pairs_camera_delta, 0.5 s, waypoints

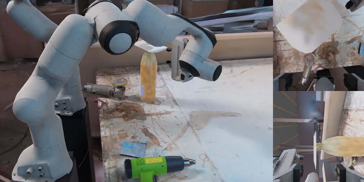R 154 -165 1271, -60 -34 72, 3 90 44, 50. L -37 -285 1315, -3 87 50, 3 50 -87, 78. Camera 781, 0 -88 -48

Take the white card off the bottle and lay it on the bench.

R: position x=+2 y=-19 z=+13 rotation rx=+2.6 ry=-0.2 rz=+1.8 grip=-1 | L: position x=+0 y=+0 z=+0
